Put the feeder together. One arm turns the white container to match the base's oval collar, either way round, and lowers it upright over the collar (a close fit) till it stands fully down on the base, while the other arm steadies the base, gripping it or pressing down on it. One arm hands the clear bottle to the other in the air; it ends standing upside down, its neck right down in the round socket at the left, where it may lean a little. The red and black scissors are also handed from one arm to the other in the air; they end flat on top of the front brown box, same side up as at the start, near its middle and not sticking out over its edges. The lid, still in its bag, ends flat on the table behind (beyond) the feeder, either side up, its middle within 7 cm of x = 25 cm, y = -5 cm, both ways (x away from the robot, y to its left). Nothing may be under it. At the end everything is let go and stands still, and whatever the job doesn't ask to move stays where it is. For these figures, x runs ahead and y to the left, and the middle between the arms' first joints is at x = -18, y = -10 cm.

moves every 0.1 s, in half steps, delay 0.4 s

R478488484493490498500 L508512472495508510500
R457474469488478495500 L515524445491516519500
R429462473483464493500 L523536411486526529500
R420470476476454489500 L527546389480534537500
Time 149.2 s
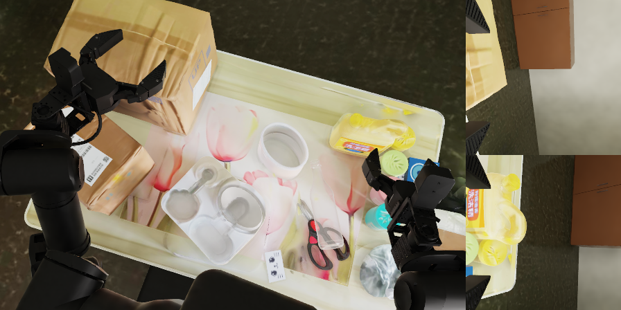C576 R592722308514558580598503481108e571715189 L461690356558526577580498440108e419717239

R389492492465442488500e670398587 L529548381479536542500
R368502506460432485500e657378626 L528550379479536542500
R361514517455428482500e623370659 L532556378479536540495
R376522527458432479500e575368672 L529558381480536539495
R390530537468442483500e524388656 L526570386480536537478
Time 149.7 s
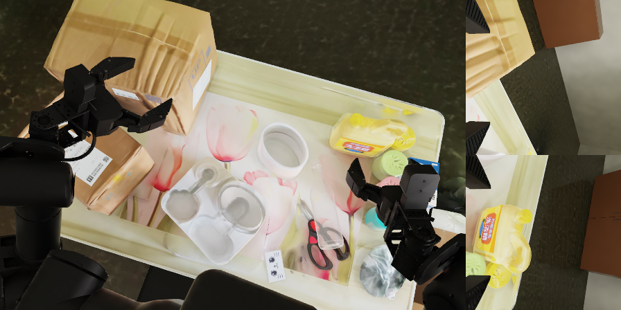C576 R574718304496567574600499507108e587706198 L466699334564553557563507423108e403710239

R397536539475450485500 L523580395481534535480
R419540531482466489500 L517586411484528530462
R439538525489478493500 L513584425487522525471
R470524511494490495500 L508578437487518521460
R490506501e512470511 L507574446489516518471e489476524
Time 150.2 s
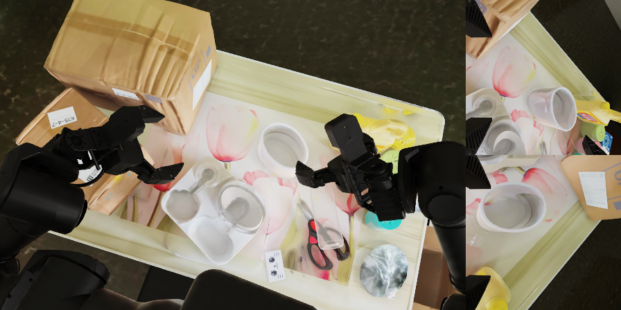C576 R542725310473588539581500559108e603684228 L473716305554580526533508406092e386695245

Re525464501 L505572455490514516460
R509502502 L502570460492512515471
L504568459492512515462
L504562459491512513474
Re515474500 L502536479496508507486e502490520
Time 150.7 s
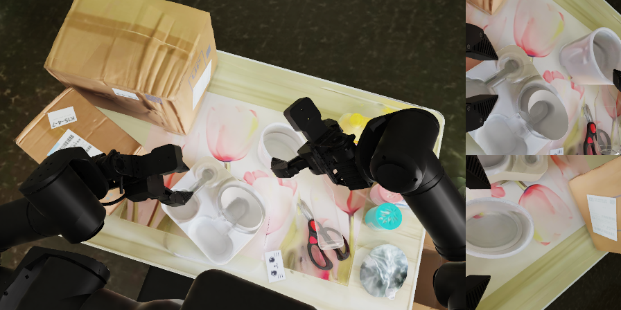C576 R534730313472591532575500566108e600676239 L475736290541591510516503401038e382689251

Re515474500 L500512494e497490511
R506500498 L498500507
R499500498 L499500504
hold
hold
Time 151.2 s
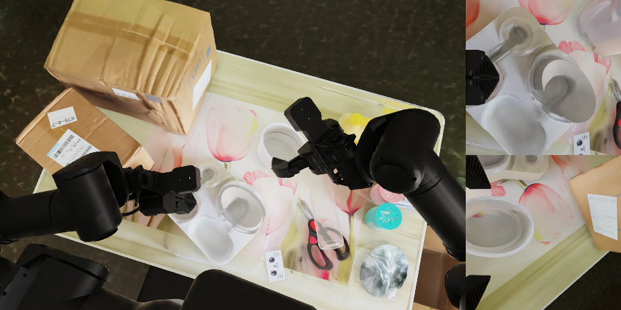C576 R534730313472591532575500566108e602673239 L476747283534594502508499400000e383687256

hold
R491512497 L489512499
R483524491500502500500 L479524494
R478544496 L481542491
R477558507e493502506 L492552494
R479560513e494496508 L496550493
R489554514 L496544495
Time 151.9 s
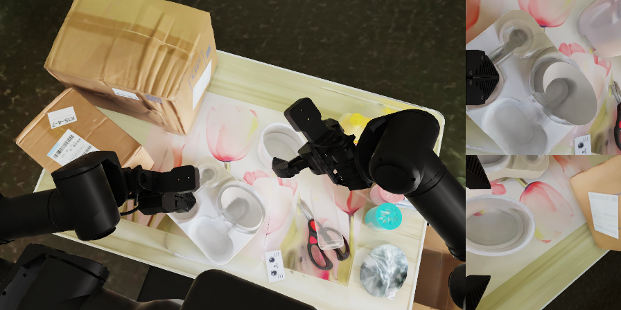C576 R533733313473591533576499565108e602672239 L474750283535594503508500400000e381686255

R492530509500500500460 L497530497e495490506
R496512499498500501460 L497518497e497490509
R499504498498500501460 L499512502
R499502498500500500460 L500512500
R499474498500500500460e507478508 L500508500
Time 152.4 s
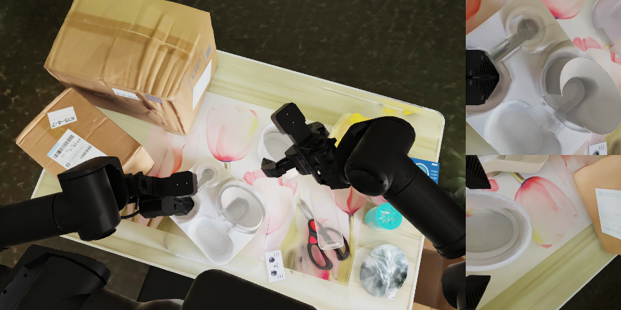C576 R529744315473591532576500565097e600673240 L474760282534594502509499400000e379684252

R499446498500500500460e508464514 L496506499
R502404508 L495506497
R501384504 L495506497
R477388480 L495506497e498490507
R456408453 L495506497e497490509
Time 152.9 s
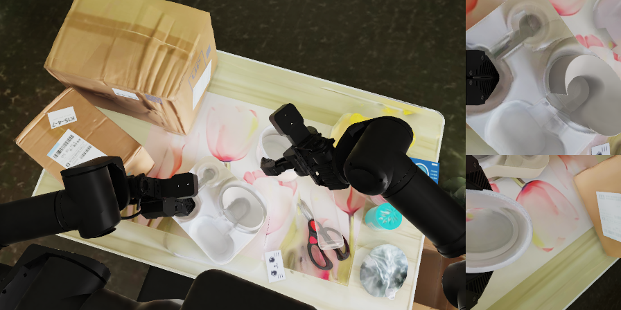C576 R528739314472591531576501565090e601671242 L474761282535594503508500400000e379683253

R434458420e504476505 L494506500
R426492407502500499490e500498500 L493506498
R427514395 L493506498
R425514395498500501490 L495506497
R434512413 L495506497
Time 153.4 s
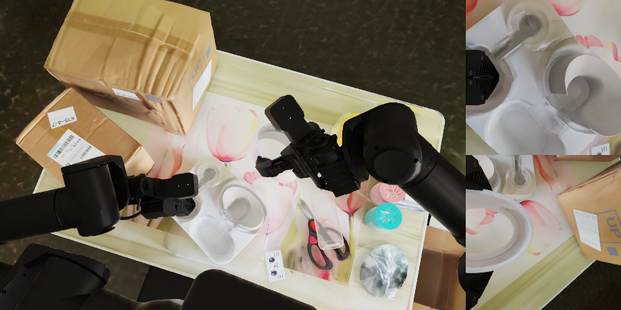C576 R519717303473590533577500564090e601663245 L474761282535594503508500400000e379682254

R447510428 L493506498
R472504462 L493506498
R488502483 L495506497e498492507
L495506497e498492507
L493506498
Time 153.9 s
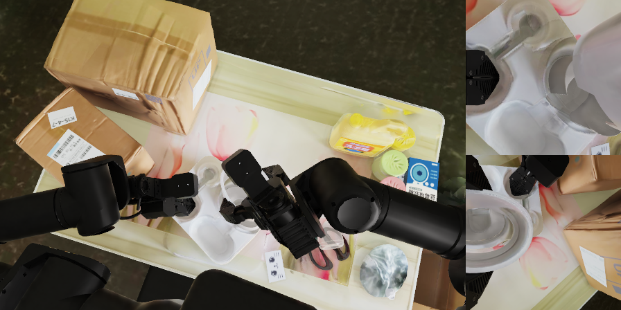C576 R504719283473590533577500563090e599666246 L474761282535594503508500400000e379682255

L493506498
L493506498
L493506498
L493506498
R502506499 L493506498
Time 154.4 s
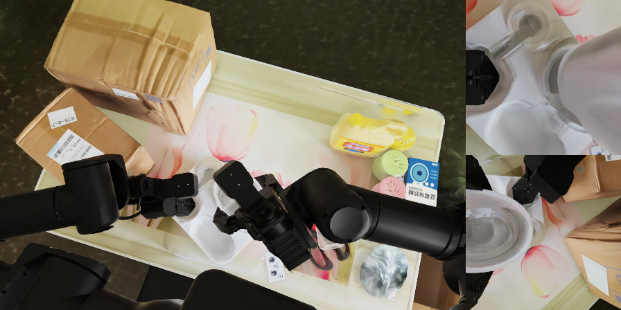C576 R503719282473591533577500564090e598667246 L474761282535594503508500400000e379681255

R506510500 L493506498
R508510500500498500490 L493506498
R506510500e510488497 L493506498
R506512500e510488497 L493506498
R509510502 L493506498
R504512501 L493506498
R502514499 L493506498
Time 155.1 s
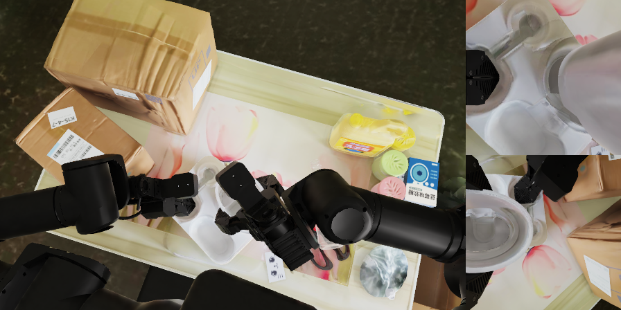C576 R504721281472590532577501564090e599667245 L474761282535594503508500400000e378681255

R501514498 L493506498
R502514499 L493506498
R500516500 L493506498
R502516499 L493506498
R502516499 L493506498
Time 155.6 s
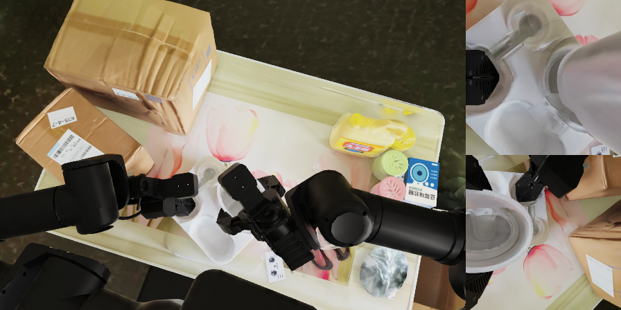C576 R505724282473590533577500564090e600667244 L474761282535594503508500400000e378681255

R502516499 L493506498
R502514499 L493506498
R502514499 L493506498
R502516499 L493506498
R502516499 L493506498
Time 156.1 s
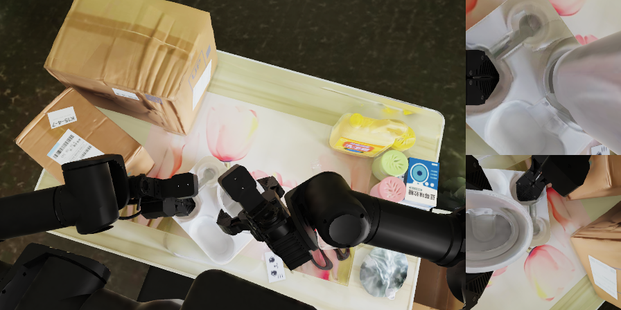C576 R505727282473590533577500564090e600669244 L474761282535594503508500400000e378681255

R502516499 L493506498
R502516499 L493506498
R501514498 L493506498
R502514499 L493506498
R502516501 L493506498
